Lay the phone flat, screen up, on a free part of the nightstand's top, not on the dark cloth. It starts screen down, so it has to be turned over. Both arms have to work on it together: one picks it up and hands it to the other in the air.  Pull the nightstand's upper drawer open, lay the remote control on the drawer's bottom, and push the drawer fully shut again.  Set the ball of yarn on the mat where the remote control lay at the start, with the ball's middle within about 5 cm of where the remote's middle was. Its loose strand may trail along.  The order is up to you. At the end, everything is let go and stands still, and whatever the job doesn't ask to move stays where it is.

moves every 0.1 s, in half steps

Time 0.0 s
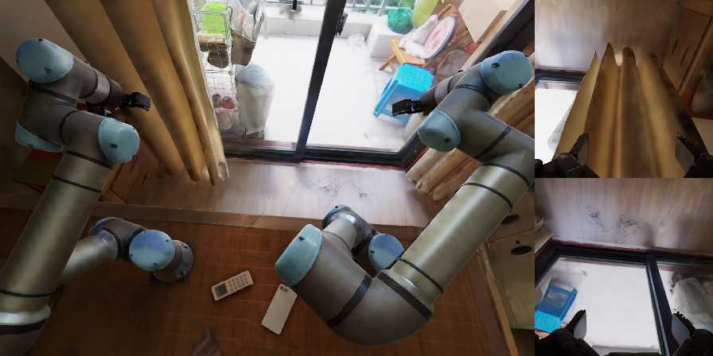C561 R610642386501587550400503498088 L402645390500587549400500501088

L496516502496498502500
L483560510483490510500
L463624514464478522500
L441680509446468536500
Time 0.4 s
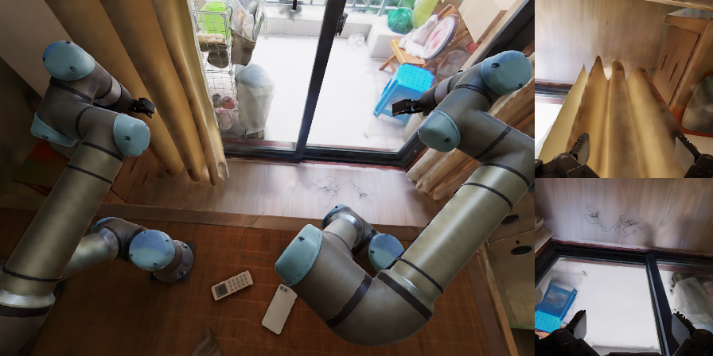C561 R610642386501587550400503498088 L398659392489593535401490493088

L418712489433462552500
L397720465427462567500
L380708439427468581500
L370680422427478589500
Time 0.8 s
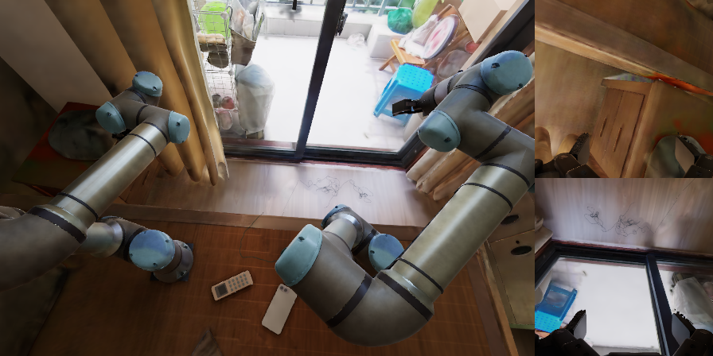C561 R610642386501587550400503498088 L379697384446583486418444487088

L368640414430492594500
L374600422432506592500
L388568434435518586500
L406546452442526573500
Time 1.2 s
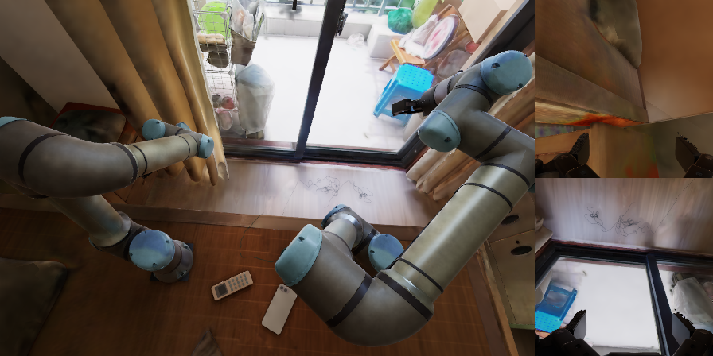C561 R610642386501587550400503498088 L357716371411529465462410521088

L424532468448532560500
L444524482457532545500
L461518492465526530500
L478512498478516517500
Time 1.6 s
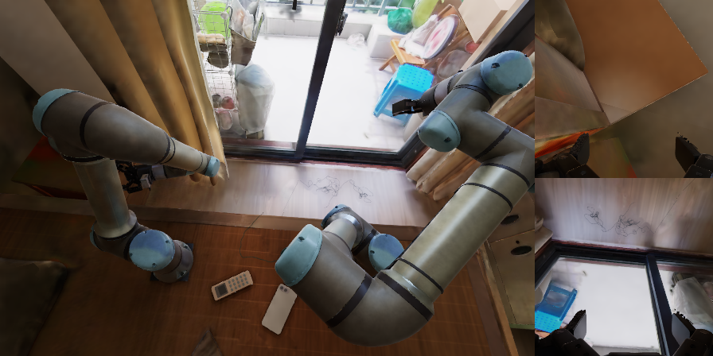C561 R610642386501587550400503498088 L346720367402496479493413549088

L490504499491508507500
hold
hold
hold
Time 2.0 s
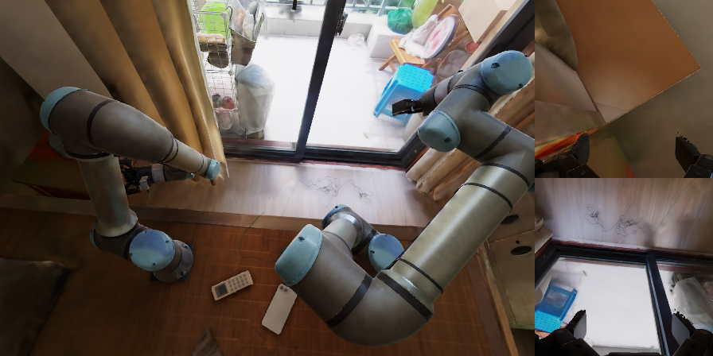C561 R610642386501587550400503498088 L346720367402493481496414551088

hold
L500510516502502500500
L500540550512508501500
L495584599524516499500
L489628636538524498500
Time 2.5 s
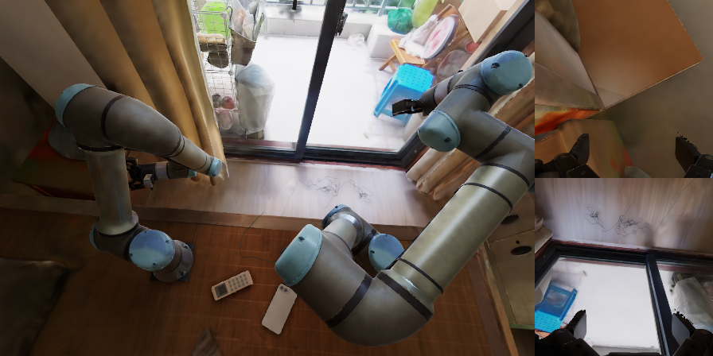C561 R610642386501587550400503498088 L345730379401495487499410543088

L483662657544530497500
L477684656548532497500
L474690642548532497500
L473680614544528495500
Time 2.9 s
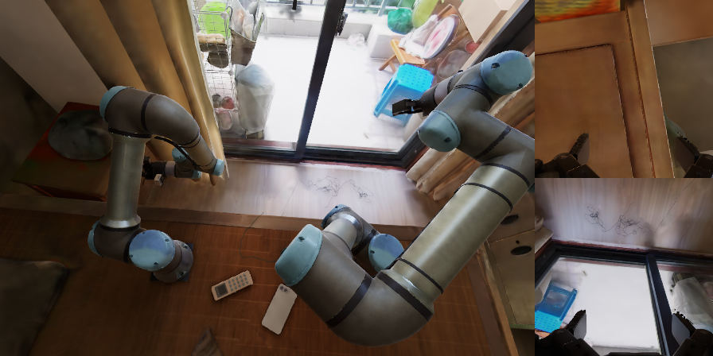C561 R610642386501587550400503498088 L341762406400498506503401514088

L479648583536522494500
L485598546522514496500
L492544519510506499500
L496512502
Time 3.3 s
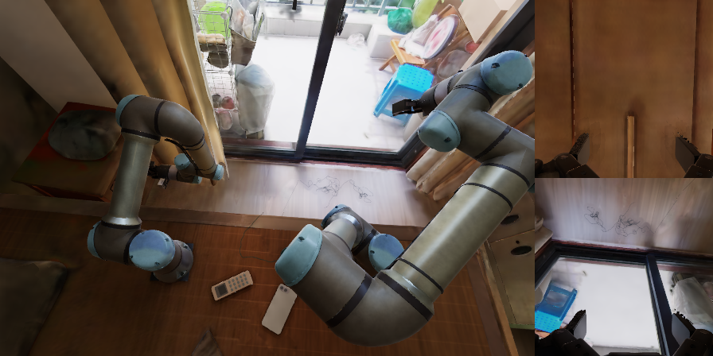C561 R610642386501587550400503498088 L339778415401499515501400500088

hold
hold
hold
hold
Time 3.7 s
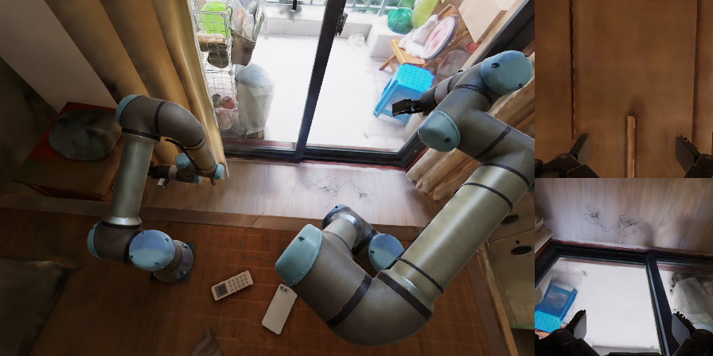C561 R610642386501587550400503498088 L339779415401499515501400500088

R494504503500498500500
R475514507498488500500
R443530514496476498500
R412548520492464497500
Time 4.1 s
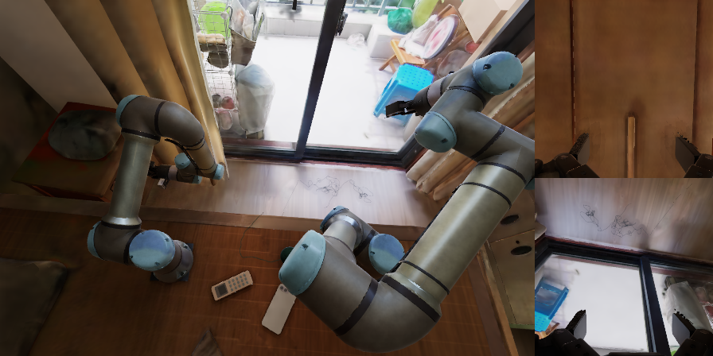C561 R604646387497587548401503489088 L339779415401499515501400500088

R385562519489454495500
R364574511489446495500
R345582499489440493500
R331588485489436493500
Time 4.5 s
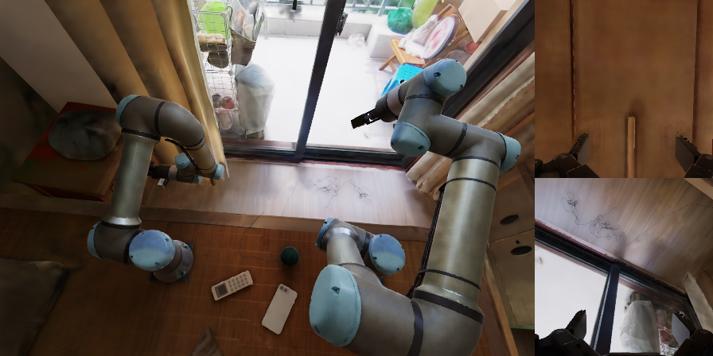C561 R578659389485591539411505456088 L339779415401499515501400500088

R325590467489434491500
R327590449489434491500
R338586434491436489500
R353582424493440491500
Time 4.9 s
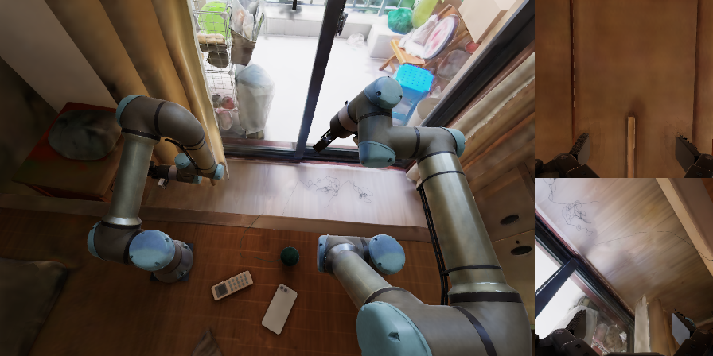C561 R547675379477594525436505423088 L339779415401499515501400500088

R374572420495446491500
R399562425495456492500
R427546440497466492500
R455530461498480496500
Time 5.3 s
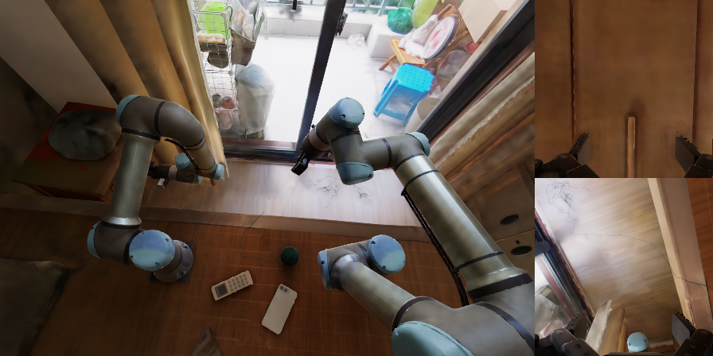C561 R530685367476596517459505409088 L339779415401499515501400500088

R482512482500490498500
R496504496
hold
hold
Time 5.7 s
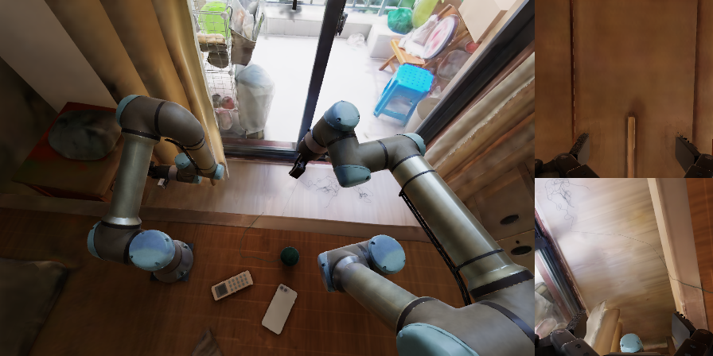C561 R528686365476596516462506408088 L339779415401499515501400500088

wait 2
R495504494500498500500
R481514478498490498500
R459528454498480496500
R440544428497466492500
R427556404499456490500
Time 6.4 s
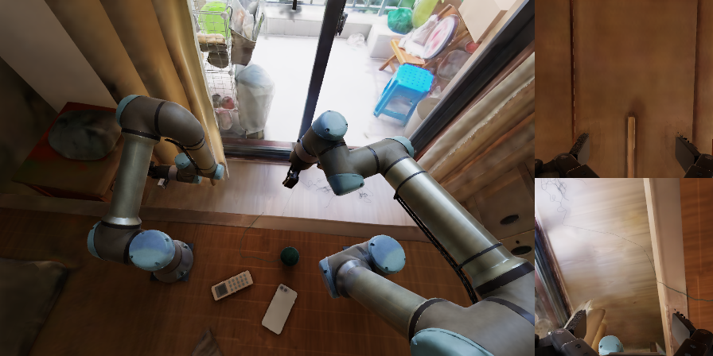C561 R520692356477597511476505403088 L339779415401499515501400500088

R422568378499448488500
R423576354499442488500
R431582335499436488500
R445584319498432486500
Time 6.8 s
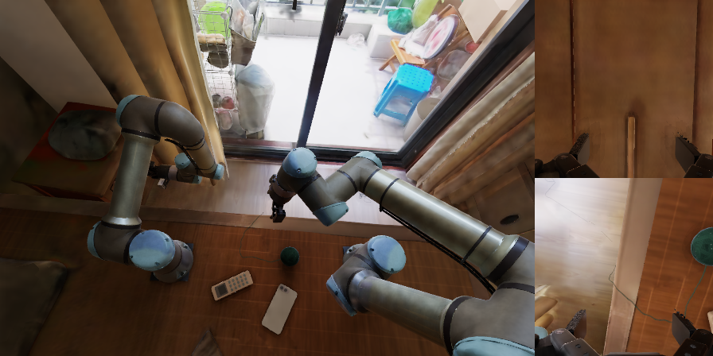C561 R507706329482598502514505401088 L339779415401499515501400500088

R464586309500430486500
R486584304502430486500
R509582308505430487500
R528576318505432487500
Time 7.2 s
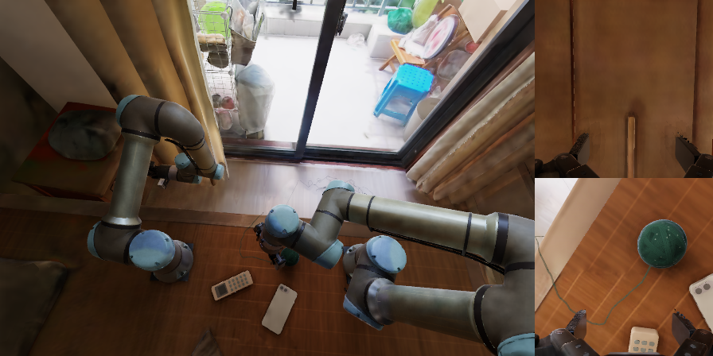C561 R505721294491600498555503417088 L339779415401499515501400500088

R544572334505436487500
R552564355505442489500
R555554379505448491500
R554542405505458493500
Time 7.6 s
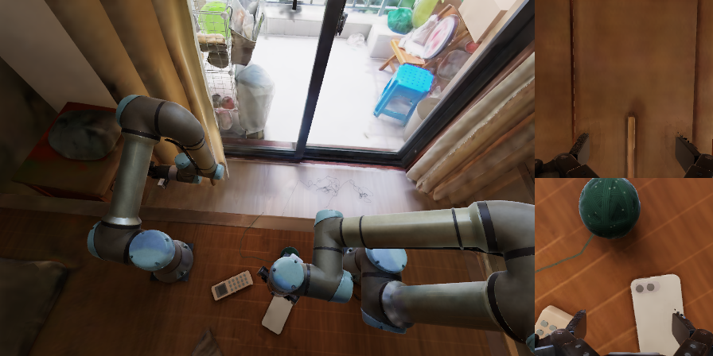C561 R514732268498600498581501442088 L339779415401499515501400500088

R545532431503468494500
R528520461504482496500
R512508483502490498500
hold
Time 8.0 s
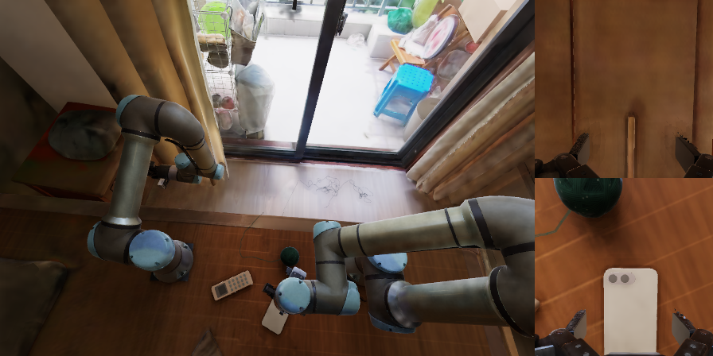C561 R519736261500600500588500452088 L339779415401499515501400500088

hold
hold
hold
L498500500500500500460
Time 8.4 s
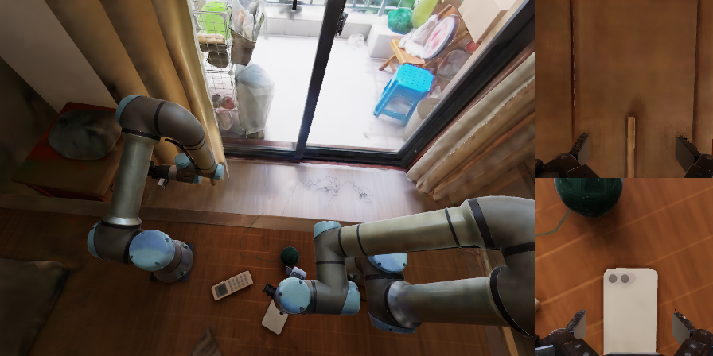C561 R519735261500600500588500452088 L339779415401499514501400500087

L496500500500500500460
L496500502500500500460
L496500502500500500460
L496498502500500500466
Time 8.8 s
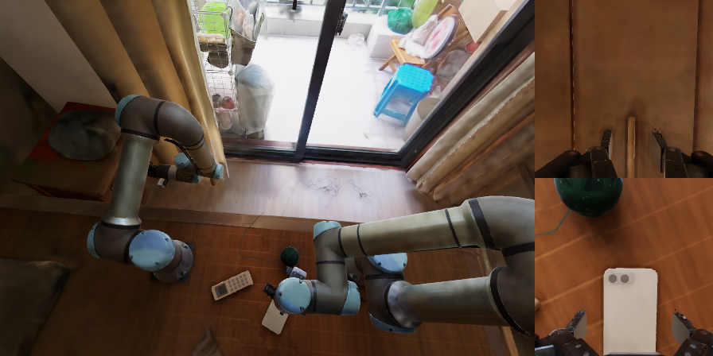C561 R519735261500600500588500452088 L338779415401499514501400500036

L494498501500500500474
L494498501500500500491
L494498503
hold
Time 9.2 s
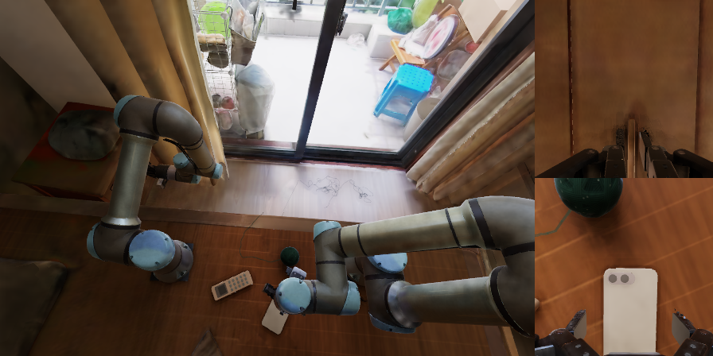C561 R519735261500600500588500452088 L337779415401499514501400501019

hold
L498498502
hold
hold
L498500500
hold
L496500500
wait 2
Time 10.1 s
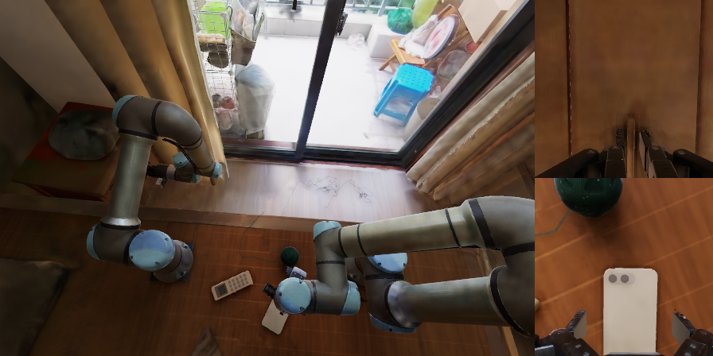C561 R519735261500600500588500452088 L336778415401499514501400500019

L498500500
hold
L496500500
hold
hold
L498500500
hold
L496500500
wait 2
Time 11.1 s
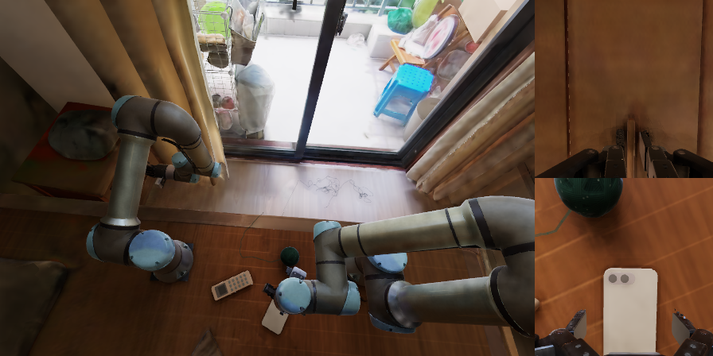C561 R519735261500600500588500452088 L335778415401499514501400500019

L498500500
L496500500
hold
L500500500
hold
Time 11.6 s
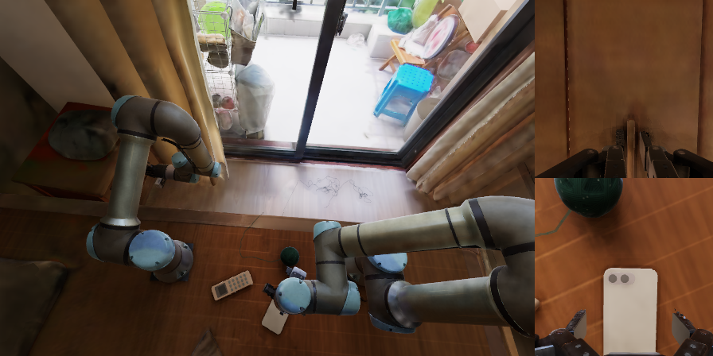C561 R519735261500600500588500452088 L335778415401499514501400500019

L502500500
L504500498
hold
hold
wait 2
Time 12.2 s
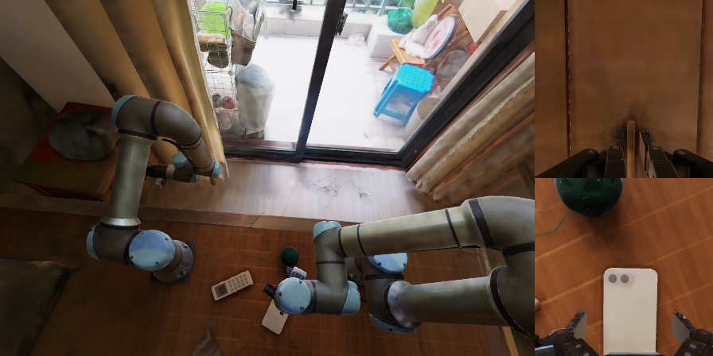C561 R519735261500600500588500452088 L336778415401499514501400500019

L500500500500500500489
L502500500500500500489
L500500500500500500483
L500500500500500500492
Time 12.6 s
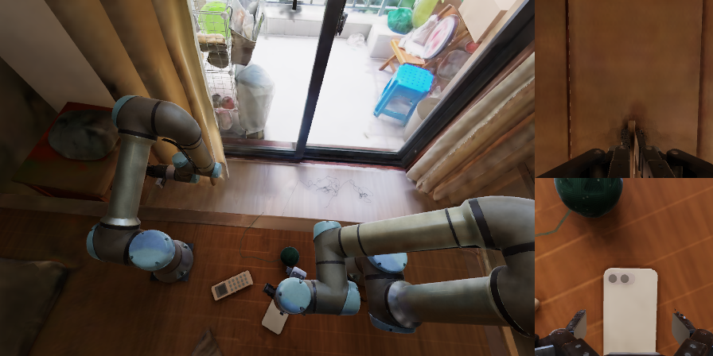C561 R519735261500600500588500452088 L336778415401499514501400500009

hold
hold
L500500500500500500514
L500498500
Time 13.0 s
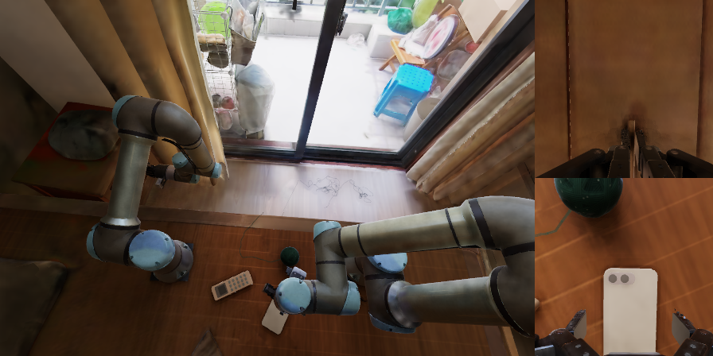C561 R519735261500600500588500452088 L336779415401499515501400500014

L498508502
L498504502500500500489
L498504500500500500478
L500502498500500500480
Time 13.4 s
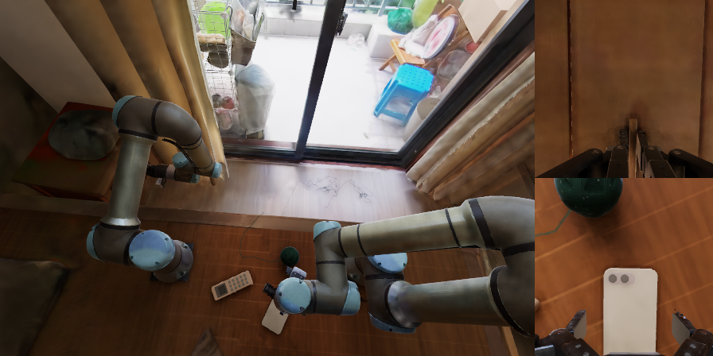C561 R519735261500600500588500452088 L336779416401499514501400500010

L500500500
L500500500500500500504
L500502500
L498492500
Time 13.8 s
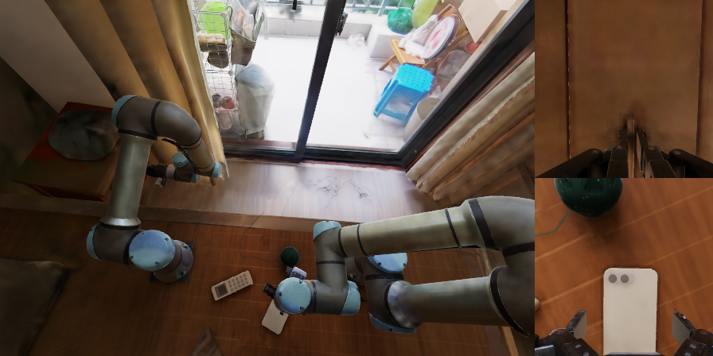C561 R519735261500600500588500452088 L336778415401499514501400500013

L498494500
L498490500
L500496500500500500487
L500494500500500500488
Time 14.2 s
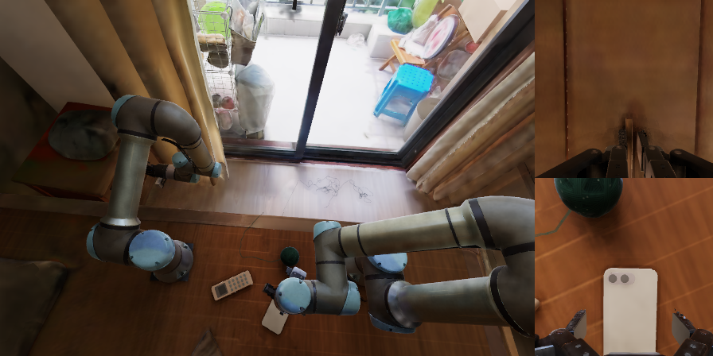C561 R519735261500600500588500452088 L336778416401499515501400500011

L500498500500500500487
L500494500500500500492
L500500500
L500500500500500500504
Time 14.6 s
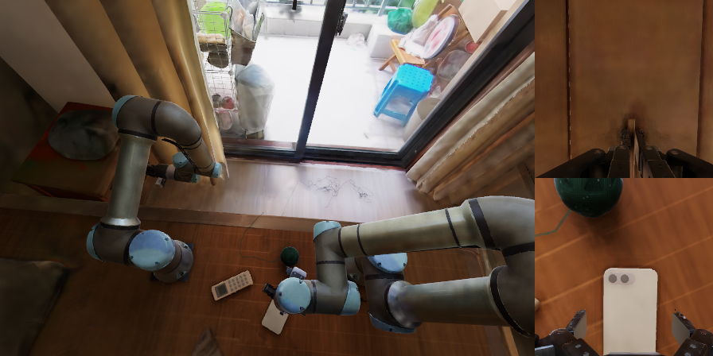C561 R519735261500600500588500452088 L336778415401499514501400500009

L500502500
L500504500
hold
L500502500500500500488
